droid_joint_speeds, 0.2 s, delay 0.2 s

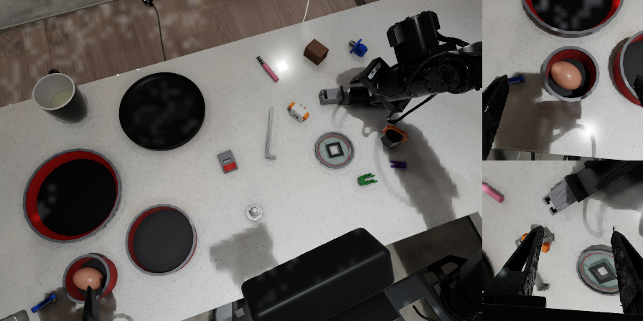R joints -2 96 -69 19 6 59, 408 -328 108, 43 7 -90, -77 -49 -41, 55. L joints -3 51 -16 -16 5 0, 254 334 157, 78 1 -62, 1 -100 0, 101. Camera 186 51 718, 29 -13 -95, -41 -91 0

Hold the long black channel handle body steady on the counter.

[-0.03, 0.31, -0.58, 0.57, -0.07, 0.57, 0.47, 0.00, 0.00, 0.00, 0.00, 0.00, 0.00, 0.00]
